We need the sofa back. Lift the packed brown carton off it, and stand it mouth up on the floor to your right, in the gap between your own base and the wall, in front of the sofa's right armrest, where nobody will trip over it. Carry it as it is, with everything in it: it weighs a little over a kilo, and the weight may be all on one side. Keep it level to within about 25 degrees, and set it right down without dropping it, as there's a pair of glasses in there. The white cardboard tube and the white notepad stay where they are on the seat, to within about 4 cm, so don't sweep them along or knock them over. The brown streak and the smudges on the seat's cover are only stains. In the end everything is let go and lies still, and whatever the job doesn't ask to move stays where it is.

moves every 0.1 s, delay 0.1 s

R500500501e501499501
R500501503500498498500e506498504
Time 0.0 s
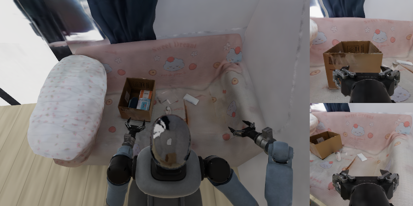C557 R619751370467555576591499541104e619726228 L463788401519524595598500481104e440769239

R500502507499496495500e512495509
R501503511498494493500e519491514
R501503515498492492500e524488519
R501504519498490490500e528486525
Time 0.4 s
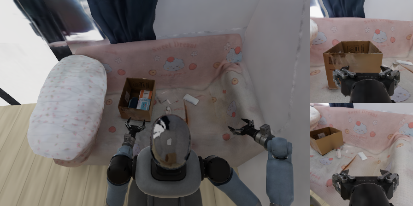C557 R619752374466560572587491548104e625723233 L463788401519524595598500481104e440769239

R501505522497489488500e530484530
R499506525497487486500e532481536
R496506529497485485500e532479542
R493507533497483484500e532478549
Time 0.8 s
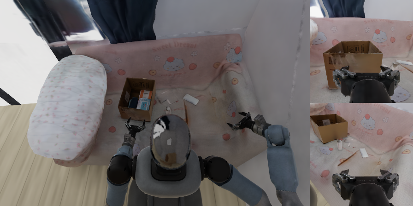C557 R617755384466569563573478564104e637716248 L463788401519524595598500481104e440769239

R491508536498482483500e530477555
R487509539498481482500e526477561
R482510541497479481500e522477567
R477509543497478481500e517477573
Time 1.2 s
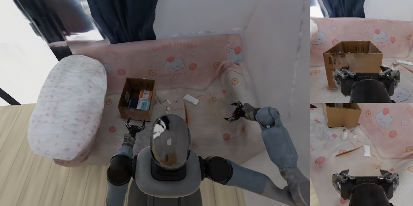C557 R611759400469580551544464582104e647707272 L463788401519524595598500481104e440769239

R473510544498478481500e510479576
R467512545498477481500e502481578
R460513545498475481500e495483581
R456512545499475480500e486484582
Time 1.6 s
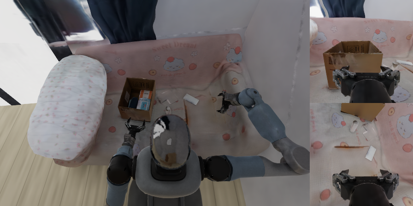C557 R598764417478589540502460591104e648699303 L463788401519524595598500481104e440769239

R451512544501476481500e478488580
R443514540500475482500e471491577
R439515537500475482500e463494575
R434513535502476483500e457497571
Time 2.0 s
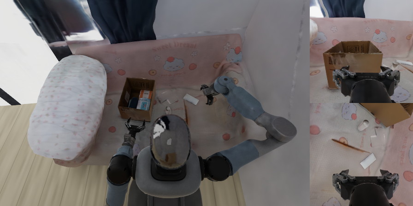C557 R575768434490593535459464584104e637695334 L463788401519524595598500481104e440769239

R431513530502477484500e452500564
R427512525503477484500e447502559
R425511520503478485500e444504552
R425511514503479487500e443506545
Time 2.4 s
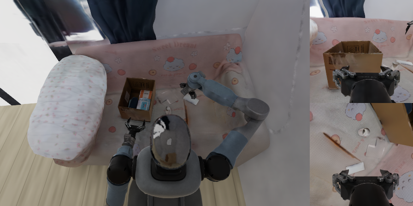C557 R546773444500593538426474562104e617695358 L463788401519524595598500481104e440769239

R427509511504480488500e443507537
R429508506505482489500e444507531
R430507502504483490500e445508525
R436506498504485491500e449508520
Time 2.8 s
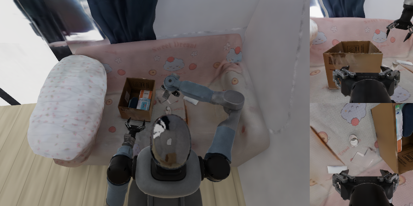C557 R516777447503590544409485538104e595697372 L463788401519524595598500481104e440769239

R442504497504487493500e454507515
R449502495504488494500e460507510
R457501495503490495500e466506507
R465501494502493496500e472505505
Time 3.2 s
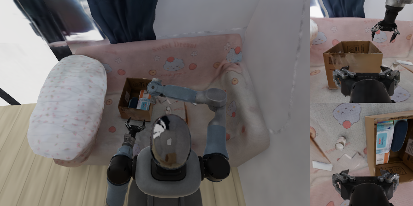C557 R495778444503587550402492520104e578700377 L463788401519524595598500481104e440769239

R475501496502495497500e480503503
R486501498502497499500e489502501
R496500500e497501500
hold
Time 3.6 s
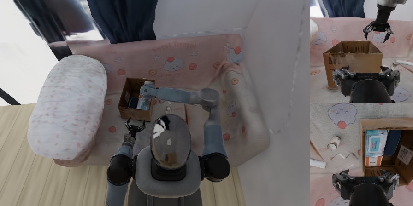C557 R488778443503585552401494516104e572701378 L463788401519524595598500481104e440769239

hold
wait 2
R499506500499500500469
R499512500498500500469
R500516501497500500476
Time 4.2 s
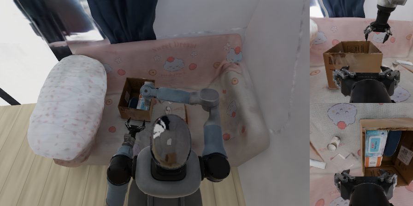C557 R488780443503586551401494515080e571701378 L463788401519524595598500481104e440769239

R500516502497500500493e496497500
R500511502e496492500
R501508504500500500472
R501510504499500500472
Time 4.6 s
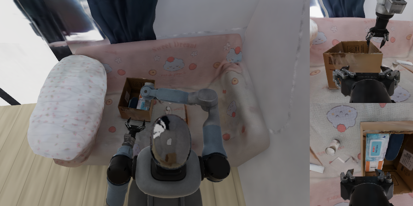C557 R487785443502587549401494515066e570702378 L463788401519524595598500481104e440769239

R501514503498500500480
R500515502498500500495
R500510502
R500510502498500500481
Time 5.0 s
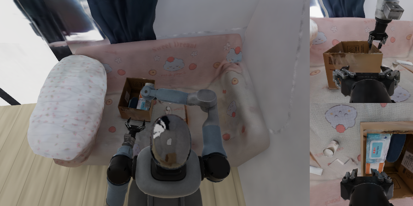C557 R488790444502588547401494515046e569704378 L463788401519524595598500481104e440769239

R500513502498500500481
R500516502498500500486
R500516502498499500500
R500510502
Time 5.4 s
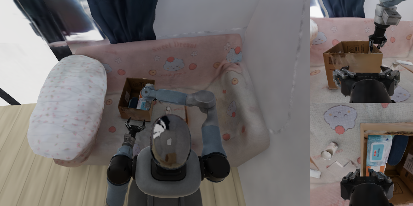C557 R487795444501590544401494514028e568706378 L463788401519524595598500481104e440769239

R501504502499501500473
R500500501500500500473
R500500501500500500483
R496499501500500501491
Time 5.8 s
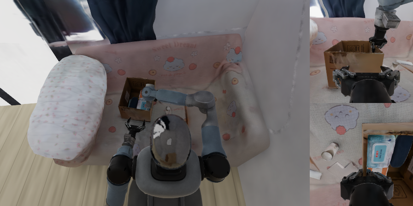C557 R489797444502590544401496515010e568707378 L463788401519524595598500481104e440769239

R496499501500500501491
R496499501500500501491
R499486501
R503474501
R513457501
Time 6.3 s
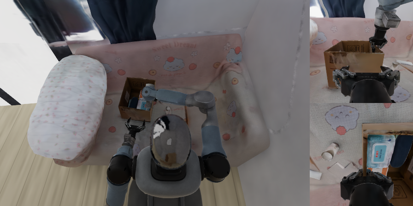C557 R490795443503591541401496515010e571705378 L463788401519524595598500481104e440769239

R519444505
R523439507503500502491
R522441505503499502491e526459492
R521442503e523457490
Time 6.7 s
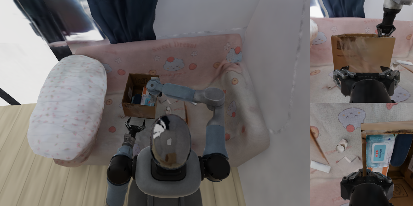C557 R500777443502591541401495515010e580695376 L463788401519524595598500481104e440769239

R523441505
R515461506
R503480505
R495491501e497493499
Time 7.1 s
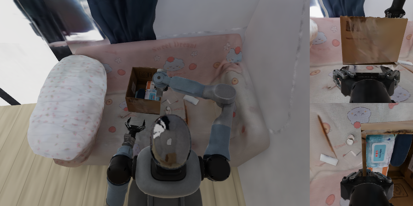C557 R507764444502590543401495514011e586686374 L463788401519524595598500481104e440769239

R495492502
R498492504
R501496503
R501497502
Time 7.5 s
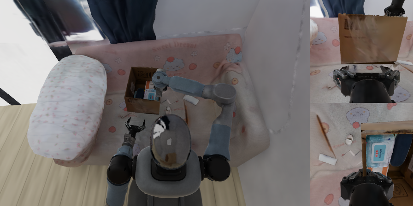C557 R505763444501590543401495513011e586685374 L463788401519524595598500481104e440769239

R500497502
R500498501
hold
hold
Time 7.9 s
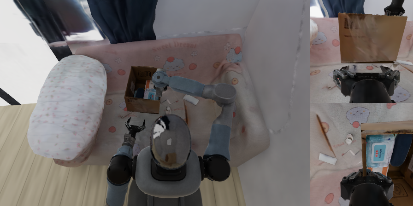C557 R505762444501590544401494514011e586683373 L463788401519524595598500481104e440769239

hold
R503500501e499497499
R509499502500499498491e502489497
R520499504501497496491e506478492
R531499504502495494491e511467487
R543498502501495494491e515459481
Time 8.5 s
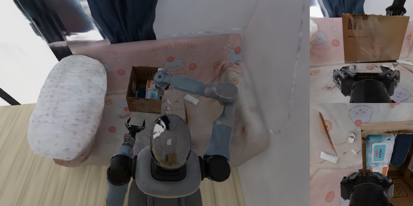C557 R511761446502589545401497510011e589676370 L463788401519524595598500481104e440769239

R554498498499497494491e517454475
R565498495498499495491e518452469
R574497490497501496491e520452464
R577496483495503499491e520455459
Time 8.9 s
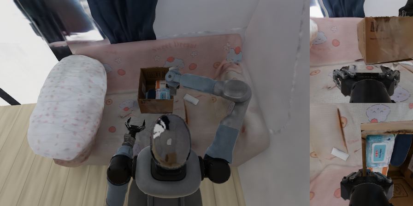C557 R534760444505590543400502507011e595658359 L463788401519524595598500481104e440769239

R576494477494506502491e519459456
R571493473494508505491e518464455
R563493472495509506491e516470457
R552494471495509508491e514476461
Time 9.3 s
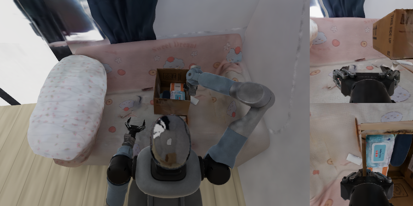C557 R561757435502594535401496516011e603644343 L463788401519524595598500481104e440769239

R539495473496508508491e511482466
R527497478497507507491e509488474
R516499486498504505491e505493484
R506501492499502503491e502497493
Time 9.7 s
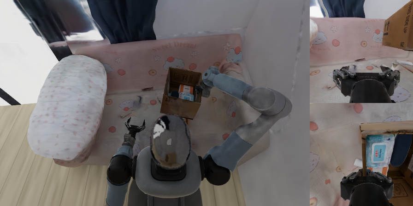C557 R573755427496595532404487525011e606638332 L463788401519524595598500481104e440769239

R502502496
R500502498
R500503498
R500502498
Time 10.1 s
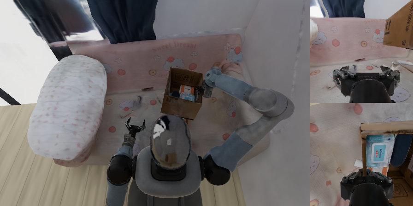C557 R573755427496595532404487525011e607637331 L463788401519524595598500481104e440769239

R500502498
R500502498
hold
hold
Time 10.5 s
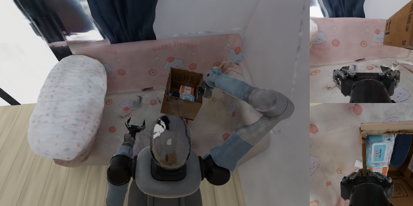C557 R573755426495595532404487525011e607637331 L463788401519524595598500481104e440769239

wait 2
R502499500e499499500
R506496501501499498491e500498496
R513491501503497497491e501495490
R520487500505495496491e503492483
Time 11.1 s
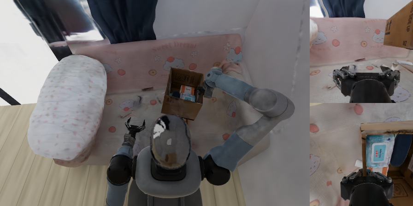C557 R575754427496594533403488523011e607636328 L463788401519524595598500481104e440769239

R525484498506494495491e505491477
R529481495507493494491e506490472
R530479491507492494491e506490467
R532479487506492493491e507491464
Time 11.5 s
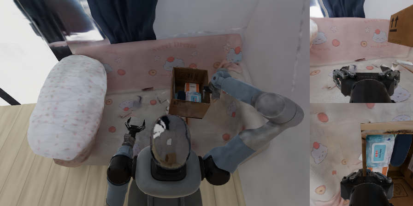C557 R586747425499591542401494512011e609633318 L463788401519524595598500481104e440769239

R532480482506491493491e507492461
R531482477505490493491e507494457
R528485471504489494491e508496454
R526489466502488494491e508500453
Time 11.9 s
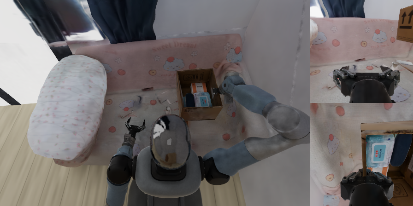C557 R598740417501587549400503496011e612631302 L463788401519524595598500481104e440769239

R522494461501488494491e509503452
R518499458500488495491e508506452
R513504455499488496491e508509452
R509508453498488497491e508513453
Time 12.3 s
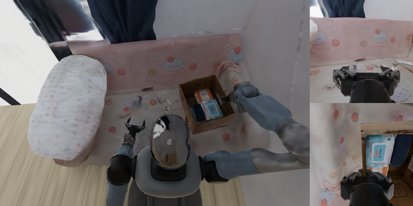C557 R606739400498587549403510477011e616633283 L463788401519524595598500481104e440769239

R505512452497488497491e508516455
R500515452497488498491e508518458
R497518453496488498491e507520461
R494519455496488498491e507521465
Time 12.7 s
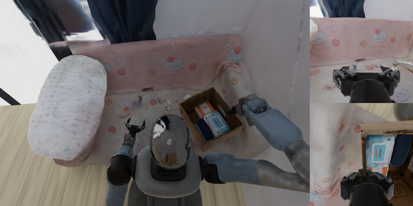C557 R606745379492590543411512457011e620641265 L463788401519524595598500481104e440769239

R492519458496489498491e507521469
R490519462496489499491e506521473
R490518466496490499491e506520478
R491516471496492499491e505518482
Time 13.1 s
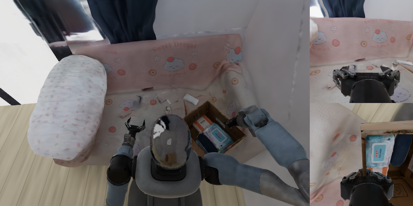C557 R603752366488592537418511444011e622648256 L463788401519524595598500481104e440769239

R492514476497493499491e504516485
R493512481497494499491e504513489
R494509486498496499491e502510492
R497505491e501505495
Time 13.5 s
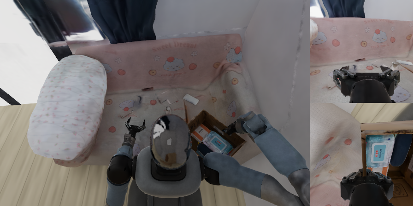C557 R600756358486594532423510436011e624653251 L463788401519524595598500481104e440769239

R499503495e500502497
R501502498
R502502499
R502502499
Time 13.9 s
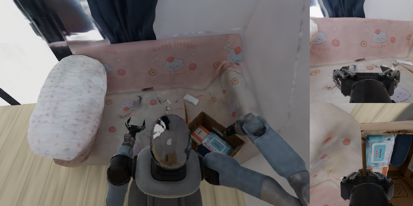C557 R600756357486594532424510436011e624654249 L463788401519524595598500481104e440769239

R502502499
R501501498
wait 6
R502502499e500499501
R506507496499501501491e497497500
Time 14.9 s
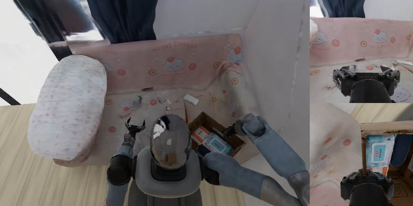C557 R600757357486594532424510436011e623653249 L463788401519524595598500481104e440769239

R511513491499503502491e493493498
R518519486499505503491e489490496
R525523480499507502491e485488495
R529526473499508503491e482486494
